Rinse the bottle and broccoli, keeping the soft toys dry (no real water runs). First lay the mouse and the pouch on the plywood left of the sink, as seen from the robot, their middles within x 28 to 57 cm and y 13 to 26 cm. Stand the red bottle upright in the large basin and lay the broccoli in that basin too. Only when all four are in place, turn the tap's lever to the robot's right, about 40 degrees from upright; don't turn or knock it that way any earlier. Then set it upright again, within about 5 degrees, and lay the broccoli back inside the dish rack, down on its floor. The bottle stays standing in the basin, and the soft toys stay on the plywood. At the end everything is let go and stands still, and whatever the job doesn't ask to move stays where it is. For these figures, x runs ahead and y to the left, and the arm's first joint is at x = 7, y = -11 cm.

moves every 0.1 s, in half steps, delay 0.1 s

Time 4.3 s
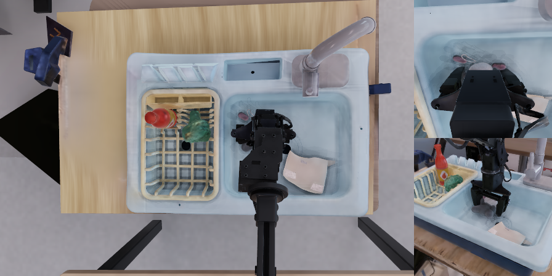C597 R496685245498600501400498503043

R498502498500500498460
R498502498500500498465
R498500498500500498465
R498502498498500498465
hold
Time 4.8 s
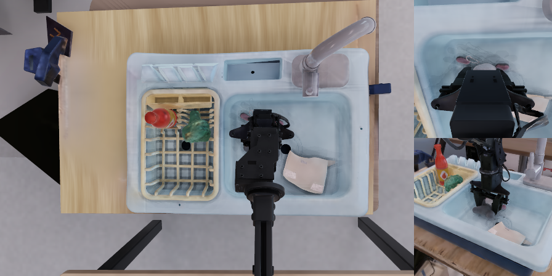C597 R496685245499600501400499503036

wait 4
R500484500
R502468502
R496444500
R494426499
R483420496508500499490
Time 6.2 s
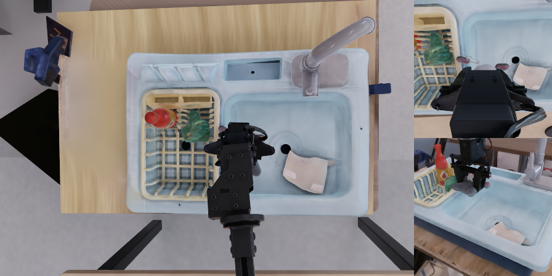C597 R485666238500600499400500505036

R433472479
R430476482
R428482486
R426484490
R425488496
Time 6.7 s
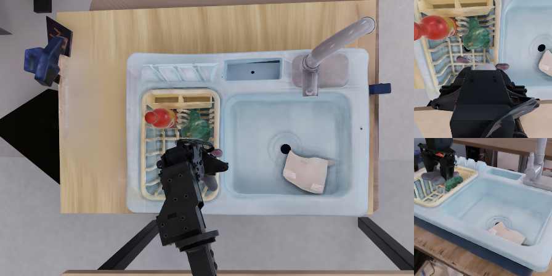C597 R470663234500600499400500505035

R423492498
R424500504
R424504508
R427506512
R429510514
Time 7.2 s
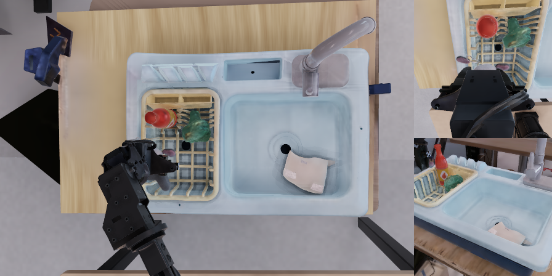C597 R452662234499600501400498504035

R430514518
R432520522
R434526523
R438530525
R445538526
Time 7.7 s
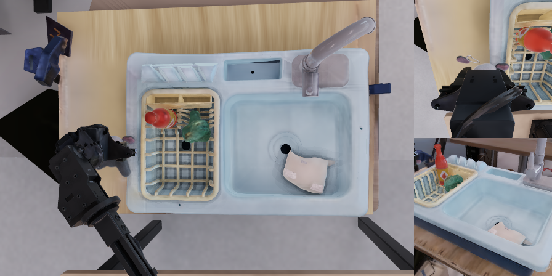C597 R433667240498600501400498503035

R449546528
R458554525
R466558520
R481536514
R489532509
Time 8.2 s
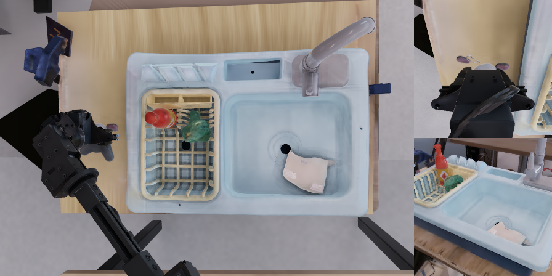C597 R425680244501600498400501503035

R489534511
R491534509
R495520507
R496514504
R496516504
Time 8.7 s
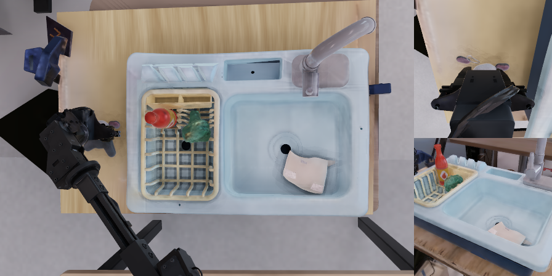C597 R423686245500600499400500503035

R498516504
R498514504
R500508504
R500508502
R500512502
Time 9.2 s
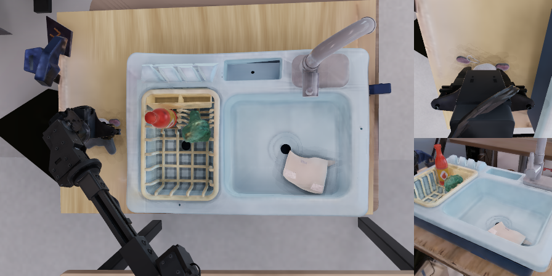C597 R422689246499600500400499503035

R500514504
R500510502
R500504502500500500521
R500500502500500502521
R500500502500500502518
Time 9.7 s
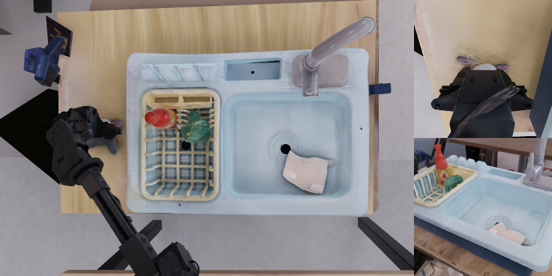C597 R422692246499600500400499503045

hold
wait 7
R500474502
R498450500
R498432500
R500418500
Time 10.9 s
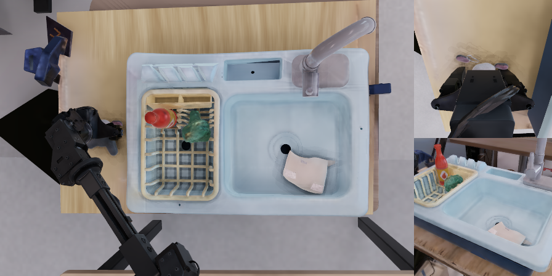C597 R423688246501600498400501503055

R505416493
R511422487
R524432479500494502500
R536438476498486502500
R550450474496480500500
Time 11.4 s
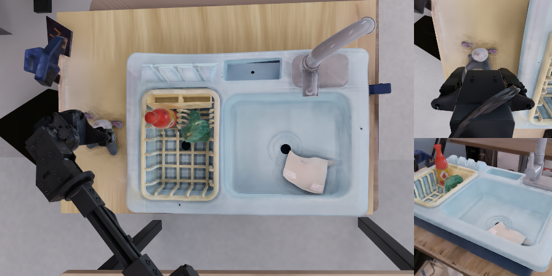C597 R425672243499600500400499500055

R555456474496476500500
R564464479494478501500
R568468482494480503500
R571474486494478503500
R573476488494480501500
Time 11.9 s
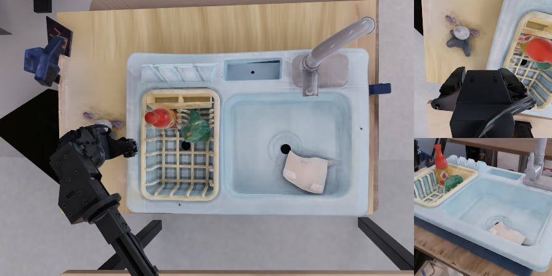C597 R439665237500600496403499477055

R573480490494480501500
R574482492494478503500
R574484494494480503500
R574484496496480500500
R574486496494480501500
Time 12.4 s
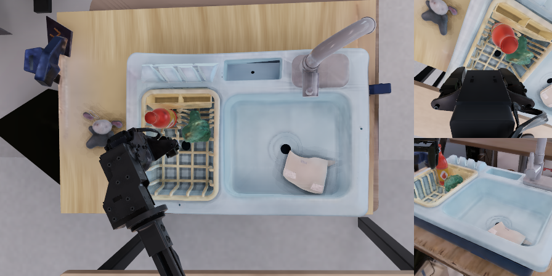C597 R458661235501600491411497454055

R574488496494480501500
R576490498496480500500
R578492497494480501500
R576494498494480499500
R578496497494480499500
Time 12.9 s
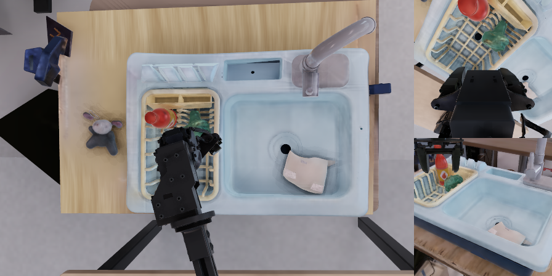C597 R475660235503599487424494436055

R578498497494480499500
R578498497496482498500
R576502498494480501500
R576504496494480501500
R576508496494480499500
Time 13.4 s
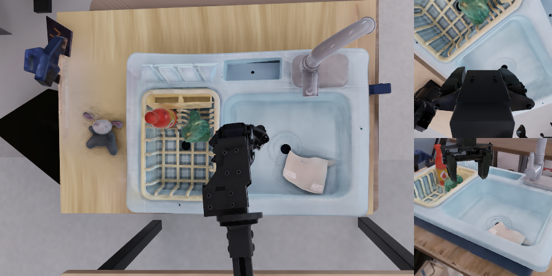C597 R493661235506599484440491420055

R572512494494480499500
R546510495496490498500
R538514496496492498500
R538518496496486500500
R538518496498490500500
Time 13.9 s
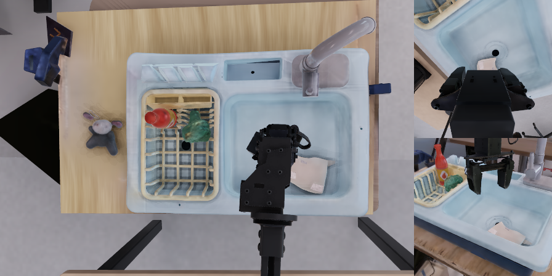C597 R505663234509598482452489413055

R524512495
R516514496496496498500
R514516496498492498500
R511518495498494500500
R511514495498496500500
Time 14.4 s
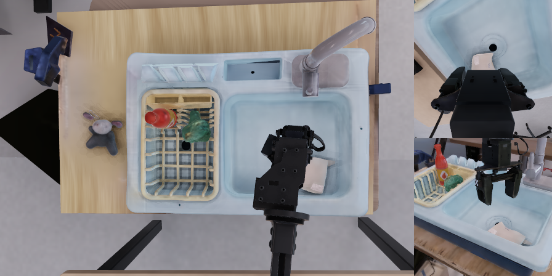C597 R509667233510598482457488411055

R510510497
R506510497
R506514497
R506516495
R506510497
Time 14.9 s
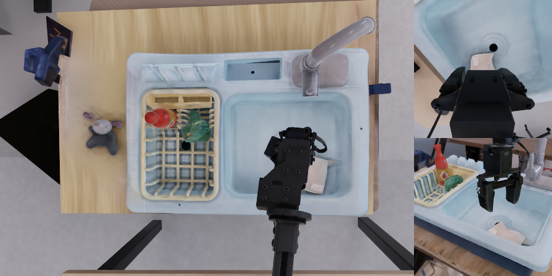C597 R509669233510598482457487410055

R506504499
R504502500
R504502500
R504502500
hold
hold
